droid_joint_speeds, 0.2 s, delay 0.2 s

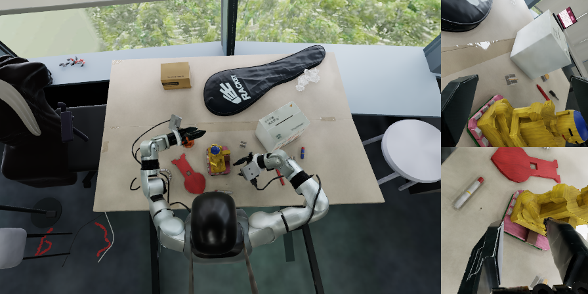R joints -58 -87 54 -14 37 -22 57, 227 -92 139, -2 74 -67, 81 40 42, 36. L joints -67 38 -6 36 -60 72 -36, 389 52 154, 38 -89 -27, -50 -44 75, 80. Camera 3 -15 1039, 33 -2 -94, -6 -100 0

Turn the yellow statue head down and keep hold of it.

[-0.22, 0.51, 0.05, 0.82, 0.37, 0.36, 0.51, 0.56, 0.00, 0.00, 0.00, 0.00, 0.00, 0.00, 0.00, 0.02]
